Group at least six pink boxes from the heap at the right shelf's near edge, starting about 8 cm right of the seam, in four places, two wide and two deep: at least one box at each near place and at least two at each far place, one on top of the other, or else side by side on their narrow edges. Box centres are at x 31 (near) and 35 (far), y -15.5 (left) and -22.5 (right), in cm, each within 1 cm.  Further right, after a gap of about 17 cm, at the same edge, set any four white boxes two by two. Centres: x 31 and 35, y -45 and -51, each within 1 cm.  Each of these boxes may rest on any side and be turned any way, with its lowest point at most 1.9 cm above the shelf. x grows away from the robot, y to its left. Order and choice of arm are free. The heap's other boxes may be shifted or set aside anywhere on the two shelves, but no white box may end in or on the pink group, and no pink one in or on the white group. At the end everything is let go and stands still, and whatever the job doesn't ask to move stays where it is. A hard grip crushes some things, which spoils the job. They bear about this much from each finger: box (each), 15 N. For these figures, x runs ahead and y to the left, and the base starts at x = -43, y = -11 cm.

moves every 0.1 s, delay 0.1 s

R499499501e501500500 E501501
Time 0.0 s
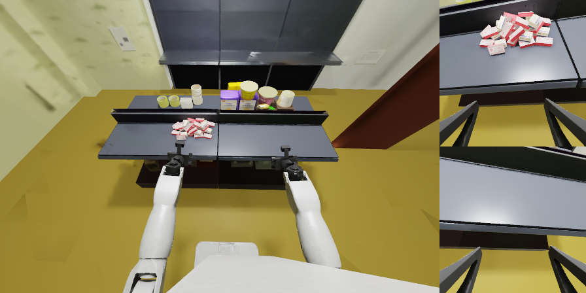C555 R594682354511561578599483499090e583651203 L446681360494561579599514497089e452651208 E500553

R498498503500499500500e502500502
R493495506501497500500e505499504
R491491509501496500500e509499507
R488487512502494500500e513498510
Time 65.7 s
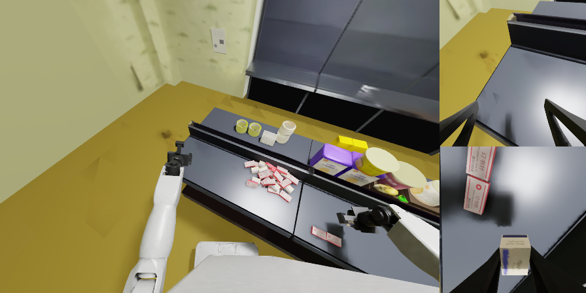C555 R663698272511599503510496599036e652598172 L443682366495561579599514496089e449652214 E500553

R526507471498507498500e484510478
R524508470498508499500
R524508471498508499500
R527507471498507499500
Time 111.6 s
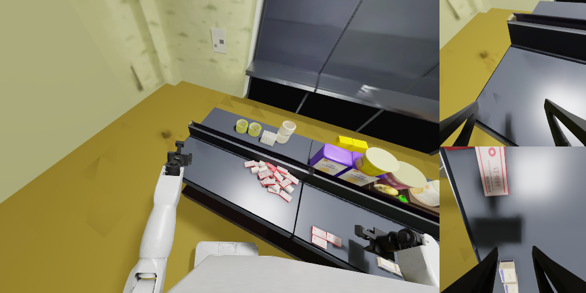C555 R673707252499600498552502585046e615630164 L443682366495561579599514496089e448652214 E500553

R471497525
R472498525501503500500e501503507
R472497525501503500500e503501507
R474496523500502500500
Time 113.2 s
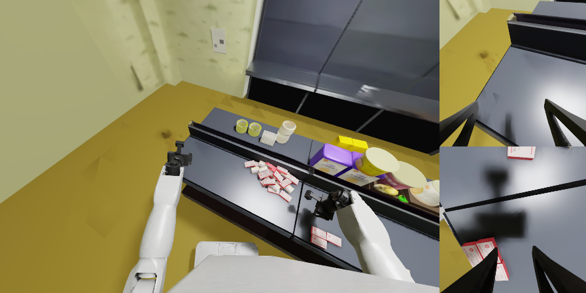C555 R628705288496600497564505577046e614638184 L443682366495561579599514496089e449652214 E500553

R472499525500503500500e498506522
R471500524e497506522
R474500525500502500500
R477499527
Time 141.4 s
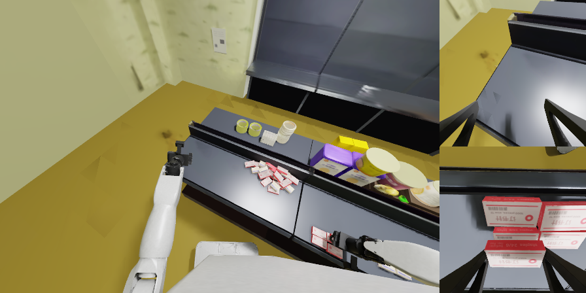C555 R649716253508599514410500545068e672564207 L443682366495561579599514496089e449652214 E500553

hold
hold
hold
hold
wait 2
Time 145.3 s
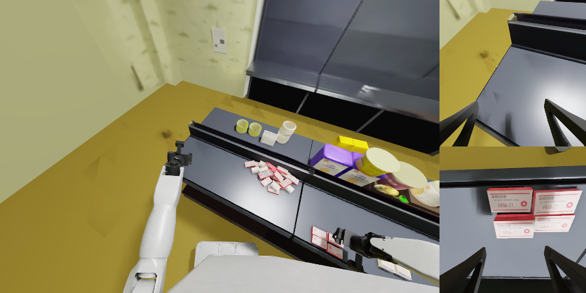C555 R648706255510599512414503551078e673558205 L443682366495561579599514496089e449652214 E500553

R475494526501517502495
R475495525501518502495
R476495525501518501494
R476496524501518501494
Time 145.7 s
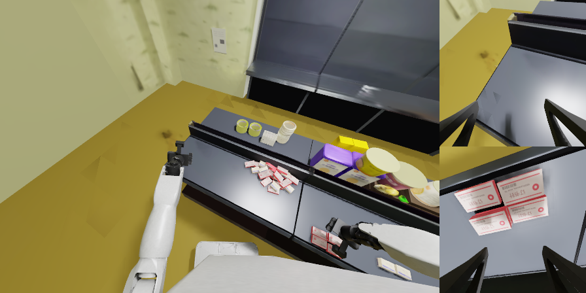C555 R641704264512599510429502571072e672562208 L443682366495561579599514496089e449652214 E500553

R476496525501518501494
R476496524501518501494
R477497524501518501494
R477497524501518501494
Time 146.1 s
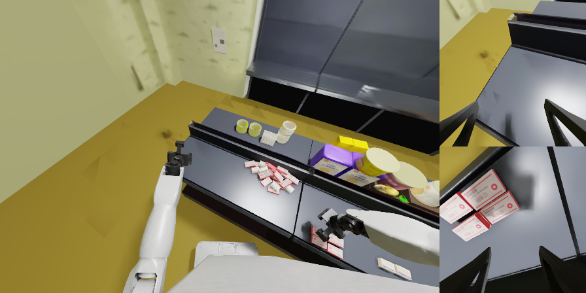C555 R633702273514599507451501587062e671568213 L443682366495561579599514496089e449652214 E500553

R477498524501519501494
R477498525501519501494
R477498524501518501494
R477498524501518501500e491523513
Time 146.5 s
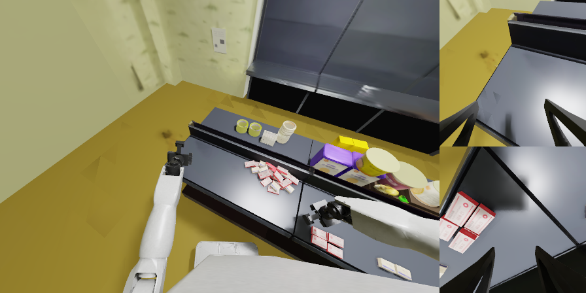C555 R624701282515599504476500597053e669575219 L443682366495561579599514496089e449652214 E500553

R477499523500518500500e490524512
R477502519500519500500
R475505512498519501500
R476503517500518502500
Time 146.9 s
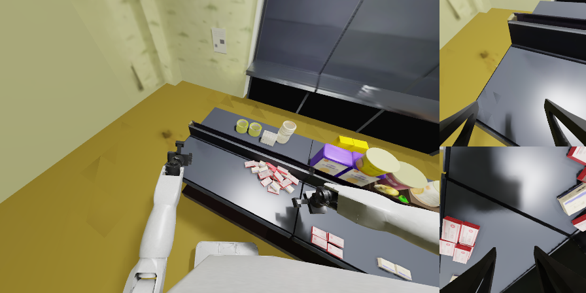C555 R617699292515599501503499600050e666583224 L443682366495561579599514496089e449652214 E500553

R478500523501519501500
R478500522501519500500
R476502520500518501500
R477504520500515506500
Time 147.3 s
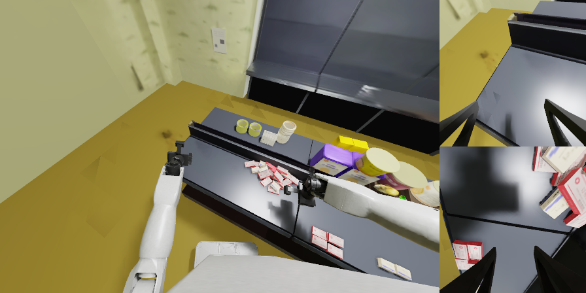C555 R609699301513599497530499595050e661590230 L443682366495561579599514496089e449651214 E500553

R488500511499510502500 L500498500
R497496504499506495500e496436571 L501496500e501486500
R493493514500511494500e493435579
R487493528502519494500e485441583
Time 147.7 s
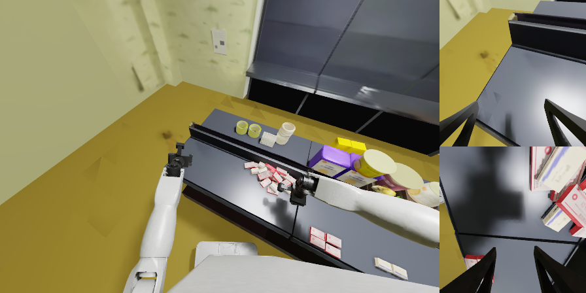C554 R603705305507600494538503592050e660594240 L443687366494561579599514497089e451652215 E500553

R483494536501526494500e475445586 L500502500
R479495542501532493500e466449588
R477498550501534492500e456457589 L500497500
R476503557500534491500e453470586 L500496501
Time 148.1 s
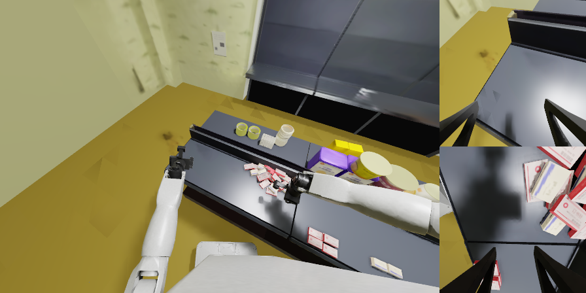C555 R594712303504600493549504587050e654595244 L441697362494562578599514496089e448655210 E500553

R473506561500530491500e451483580 L500498502
R473507561500526491500e453492571 L500503501
R477504551500519493500e461495555 L500506500
R480505541500512494500e466500542 L500506499
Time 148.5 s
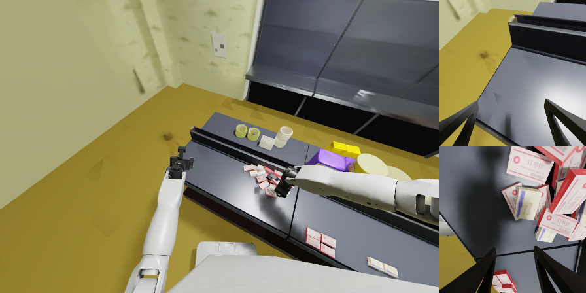C555 R592714318505599491569503572050e649591265 L445695366494561579599514497089e453651215 E500553

R484507529501506496500e473504527 L500503499
R491507512
R499510497
R505512494
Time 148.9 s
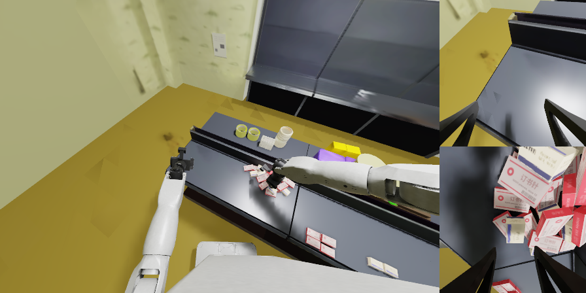C554 R580715332508599492575499566050e635590278 L439695368494561579599514497089e447650217 E500553

R506512496
R503509497
R499507498e498510494
R499507498e498512492
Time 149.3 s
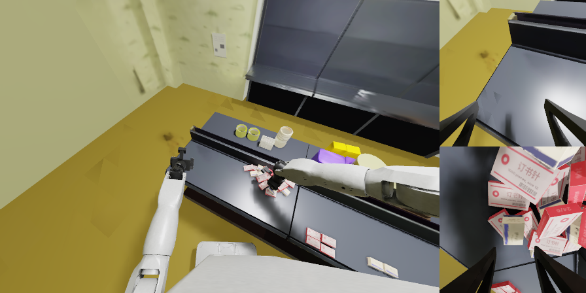C554 R582718331509599492575498566050e634592277 L439695368494561579599514497089e447650217 E500553

R502510494
R505509493
R503504496
hold
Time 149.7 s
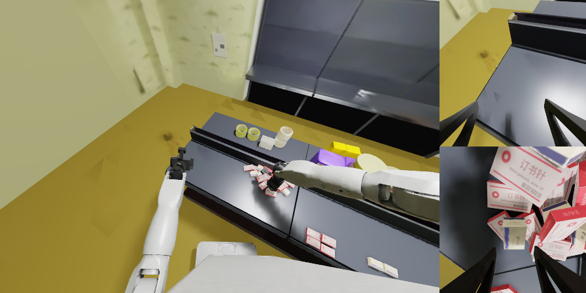C554 R583721330509599491575499566050e633595276 L439695368494561579599514497089e447650217 E500553

hold
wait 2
R499503500
R500506499
R500510499
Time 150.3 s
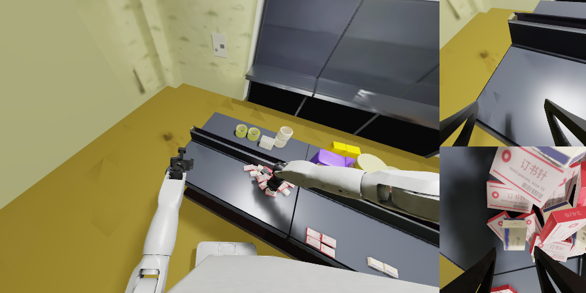C554 R583722330510599491575498566050e633596276 L439695368494561579599514497089e447650217 E500553

R501513496e496515490
R502515496e495519487
R502519491
R505518489
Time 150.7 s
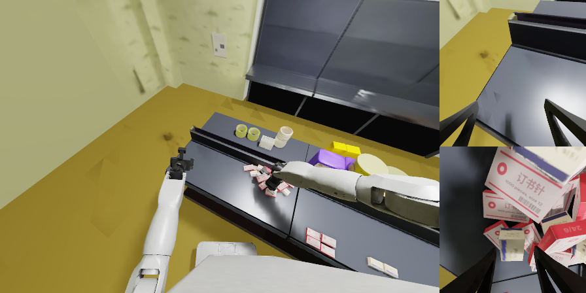C554 R582726332509599493575498566050e631601274 L439695368494561579599514497089e447650217 E500553

R502512494
R500504499499500500495e497508494
R500500502500500500495e499506494
R501501498500501500494
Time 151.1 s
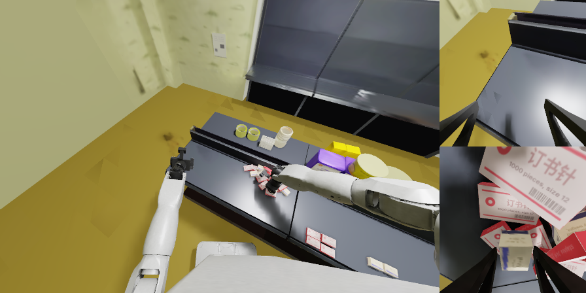C554 R583730331509599492575498566047e629604272 L439695368494561579599514497089e447650217 E500553

R503503493499500500494
R502501495499500500494
R502499499499500500494
R500499500500500500495
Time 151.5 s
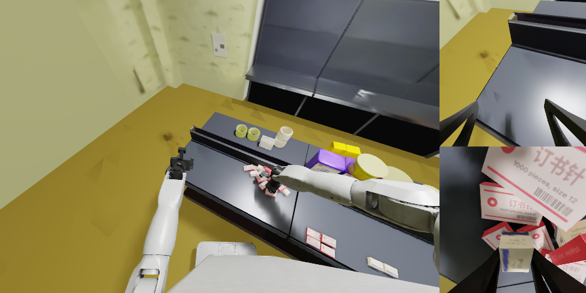C554 R583731329509599491575499566038e629605272 L439695368494561579599514497089e447650217 E500553

R501499500
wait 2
R501495502
R500492503
R501486502
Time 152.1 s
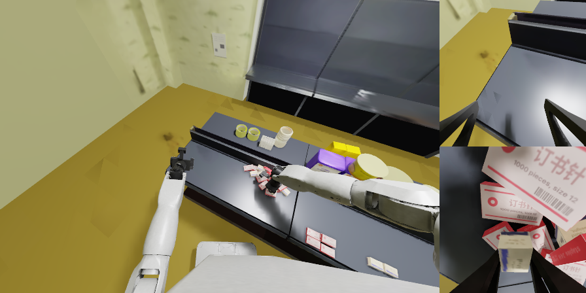C554 R583731329509599491575500566036e630604272 L439695368494561579599514497089e447650217 E500553

R501480503
R501473504502498501500
R502469505503496502500
R503468503504494504500
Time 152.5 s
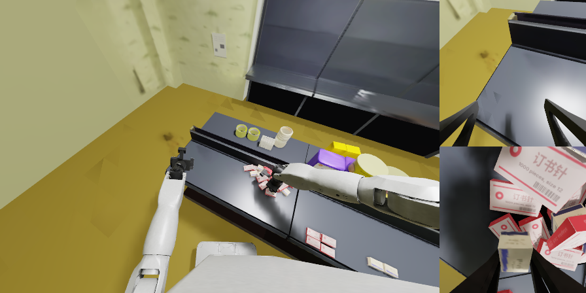C554 R582724329508599492574500568036e633599273 L439695368494561579599514497089e447650217 E500553

R504468503505492505500
R503475501504493505500
R503481502502495503500e514496485
R502490502501497501500e507504487
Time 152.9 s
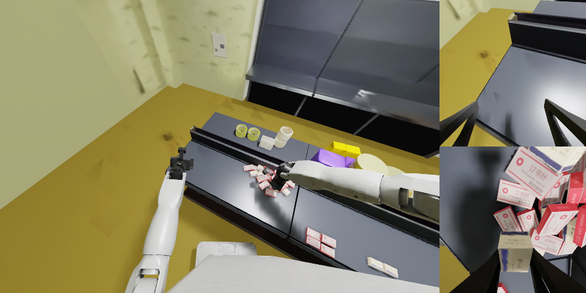C554 R583713330503600498567500574036e640592270 L439695368494561579599514497089e447650217 E500553

R501499496
R500505488
R499502493
R499499498
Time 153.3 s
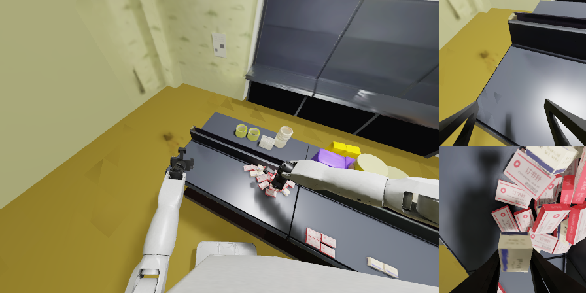C554 R583712330503600498565500576036e642593268 L439695368494561579599514497089e447650217 E500553

R499497501
R499498501
R499498501
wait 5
R504499497
R508499494
R516498486500499499500
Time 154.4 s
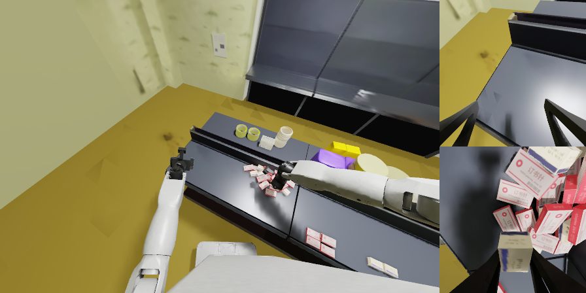C554 R583712329502600498565500576036e642593267 L439695368494561579599514497089e447650217 E500553

R525498479e517496477
R531499474499499499500e521495471
R534501469498499499500
R533502466498499498500
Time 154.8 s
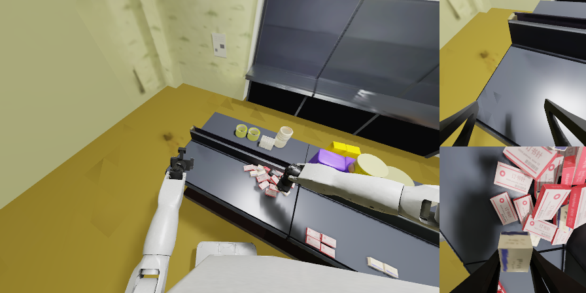C554 R591710324503600499564499577036e648591260 L439695368494561579599514497089e447650217 E500553

R531500470499499499500
R529498474499498499500
R531498474e516493471
R530498474499499499500e515494469
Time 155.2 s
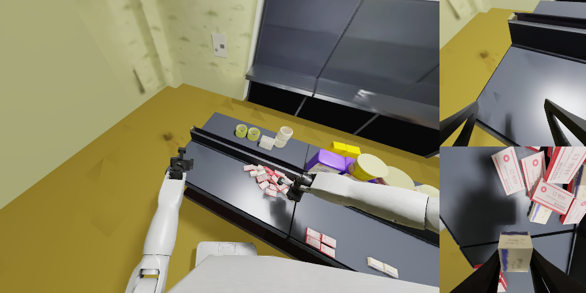C554 R602711312505600497562500579036e654587252 L439695368494561579599514497089e447650217 E500553

R532501470499499499500e515492469
R534505461497498499500
R533504465498498499500
R530500472499499499500
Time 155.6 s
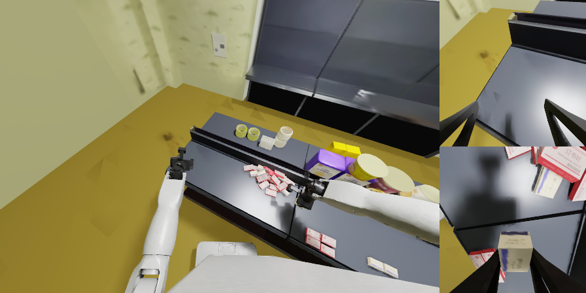C554 R613711302505600496560500580036e659583242 L439695368494561579599514497089e447650217 E500553

R529498475500499499500
R529499472499498499500e510490474
R530501468e509490472
R532503464498498498500e509489473
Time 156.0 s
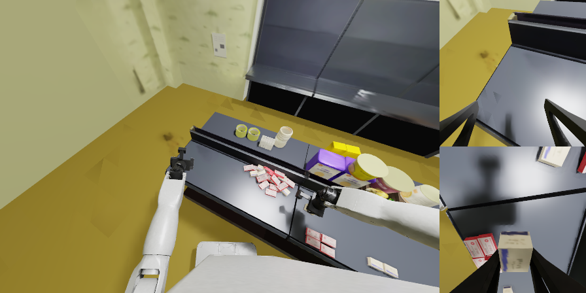C554 R623710295506600497558499582036e663578234 L439695368494561579599514497089e447650217 E500553

R534504460497498498500
R533503463497499498500
R530501471
R530500475500499499500
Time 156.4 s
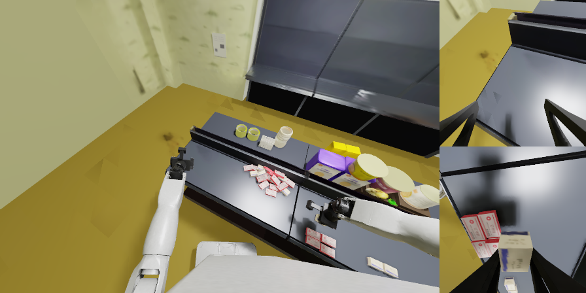C554 R634712282508600494556500583036e666574226 L439695368494561579599514497089e447650217 E500553

R532500474499498499500
R532500470498498498500
R533500470
R531500471499499499500
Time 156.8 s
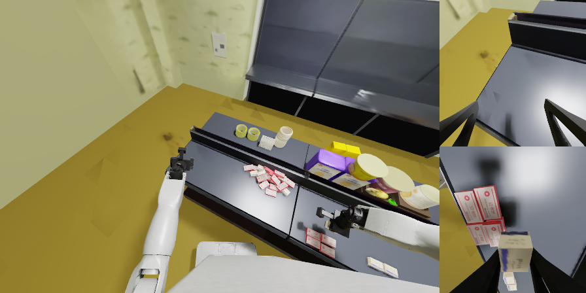C554 R645712273509599494554500584036e668569220 L439695368494561579599514497089e447650217 E500553

R532501471499498498500
R532501471
R531500471499499499500
R531500472499498499500
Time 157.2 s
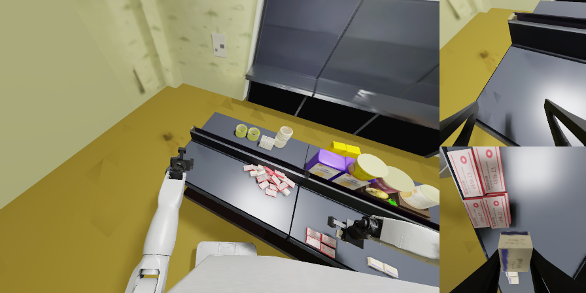C554 R655713263510599493552501585036e669564216 L439695368494561579599514497089e447650217 E500553

R532500472499498498500
R531500472
R530501472499498498500
R532501472499498498500
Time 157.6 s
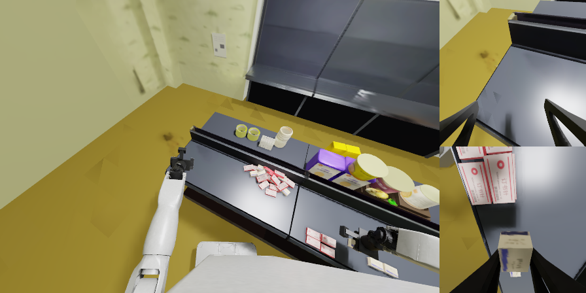C554 R666713253511599493550501587036e670561213 L439695368494561579599514497089e447650217 E500553

R532501471
R531500471499498498500
R531500471499498498500
R530501472499498499500
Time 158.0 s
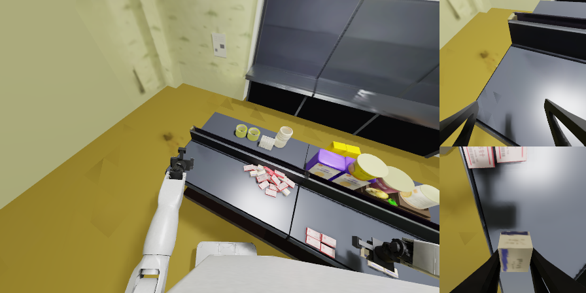C554 R677714243513599493548500588036e670558210 L439695368494561579599514497089e447650217 E500553

R531501472
R531501472499499498500
R530501471
R529502472
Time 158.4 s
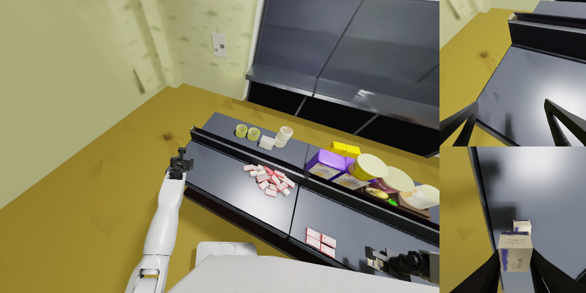C554 R688715234514599492546500589036e670557209 L439695368494561579599514497089e447650217 E500553

R528503472
R528504473499499499500
R524504475
R514504484
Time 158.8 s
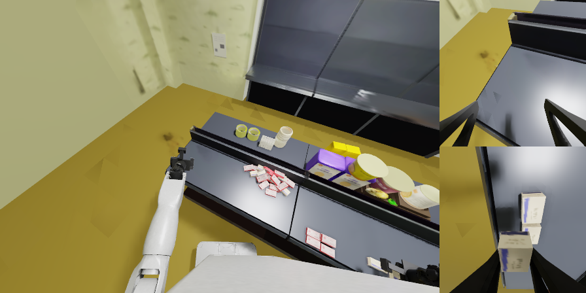C554 R700716224515598492545500589036e670558208 L439695368494561579599514497089e447650217 E500553

R510508488
R508511490
R505510492
R501510493e498511495
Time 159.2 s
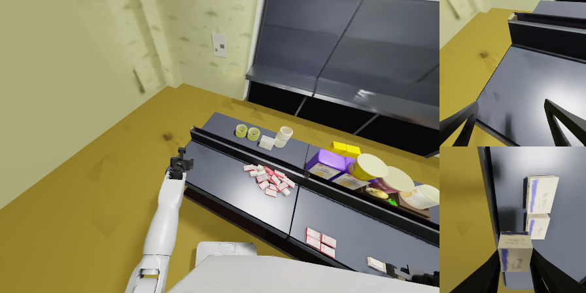C554 R704719220515598492545500589036e670561209 L439695368494561579599514497089e447650217 E500553

R501510497e498511494
R501511493e497512494
R500513486e497514495
R499514484e497514495
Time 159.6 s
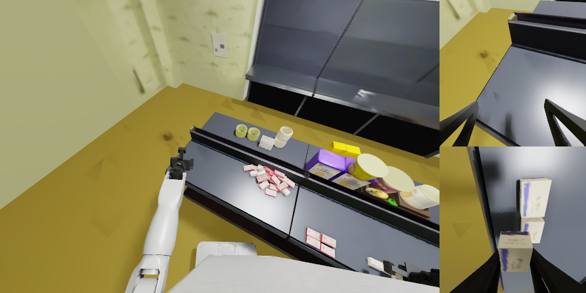C554 R705721222516599494546498589036e669564209 L439695368494561579599514497089e447650217 E500553

R499514485e497514496
R498513488
R498509488
R498503492
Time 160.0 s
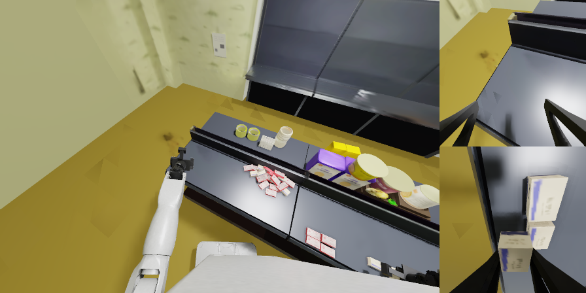C554 R705726220516598492546500589036e668568208 L439695368494561579599514497089e447650217 E500553

R500500497
R500499498
R500499498
R501498499
R501498499
hold
R501498499
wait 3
R501500499500499500500
R501501499500498499500
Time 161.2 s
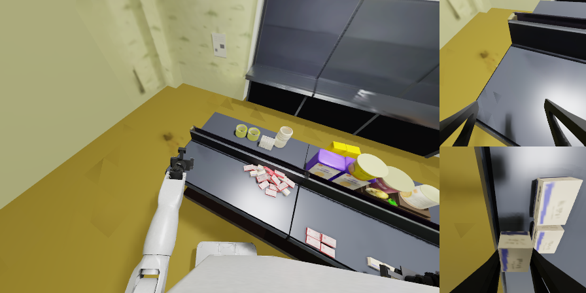C554 R704727218515599492545501589036e668569208 L439695368494561579599514497089e447650217 E500553

R500505499
R499508500
R497512499
R495515499
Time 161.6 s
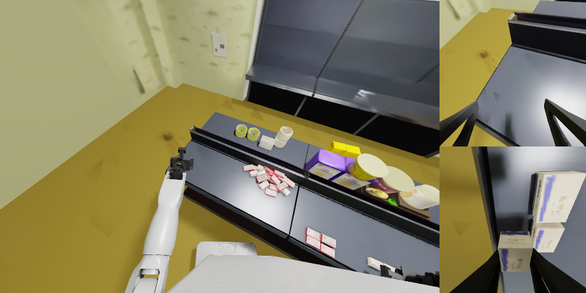C554 R706728218517598492544500590036e668571208 L439695368494561579599514497089e447650217 E500553

R495515499
R496513499
R497509502
R498506504
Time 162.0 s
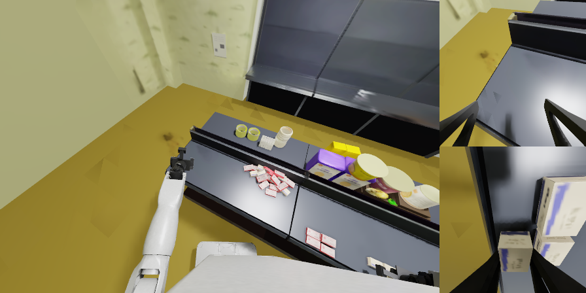C554 R705733218516598492544500590036e666575208 L439695368494561579599514497089e447650217 E500553

R498503504500500501508
R498501503500500501508
R498500502500500500505
R498501502
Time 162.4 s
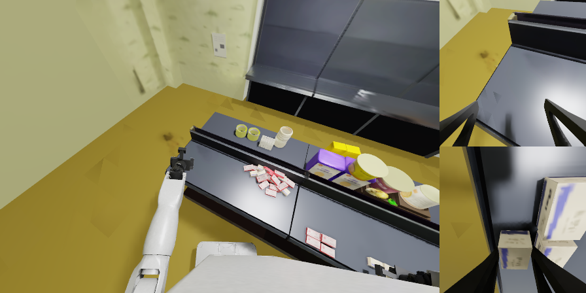C554 R706734218516598492544500590043e666577208 L439695368494561579599514497089e447650217 E500553

R497501502
R497501502
R498498501
R500496500
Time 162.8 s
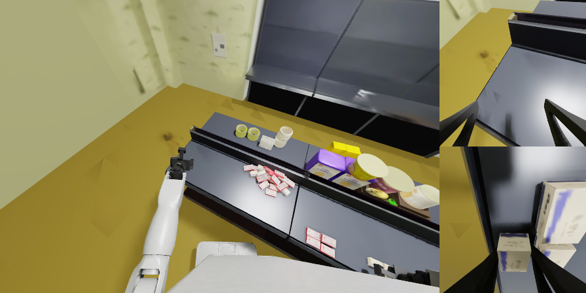C554 R705734219516598492544500590043e666577208 L439695368494561579599514497089e447650217 E500553

R501492500
R502489501
R505483501
R505479500
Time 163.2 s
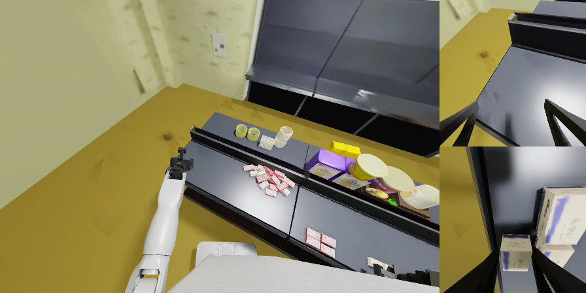C554 R704733219515598492544501590043e666575208 L439695368494561579599514497089e447650217 E500553

R504475500
R504473500
R505477500
R505482501
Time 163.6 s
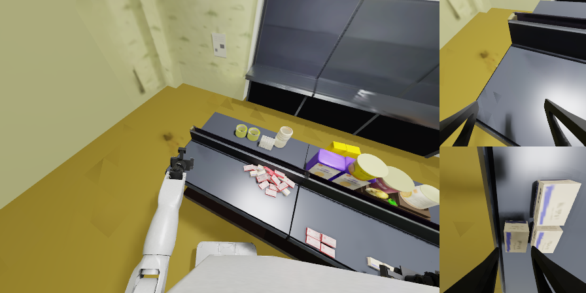C554 R704725219515598491544501590043e668568208 L439695368494561579599514497089e447650217 E500553

R502491501
R501496502
R500499501
R499499502
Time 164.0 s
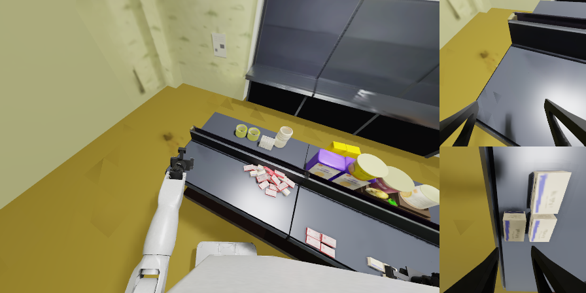C554 R705722219516598491544501590043e669564207 L439695368494561579599514497089e447650217 E500553

R499499501
R500498501
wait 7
R496499503501498500500
R492498507501496500500
R483497514500493501500
R478495519499491501500
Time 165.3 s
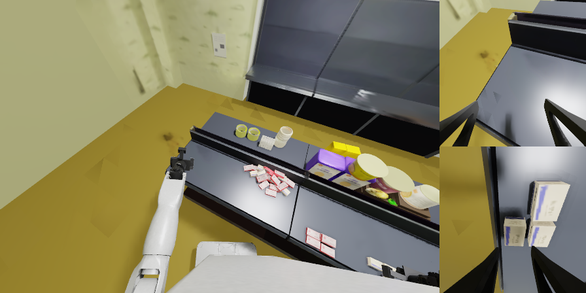C554 R702722220516598492540501592043e669564208 L439695368494561579599514497089e447650217 E500553

R475494524499490501500
R474494524499489501500
R473494524500489502540
R473494523500489502540
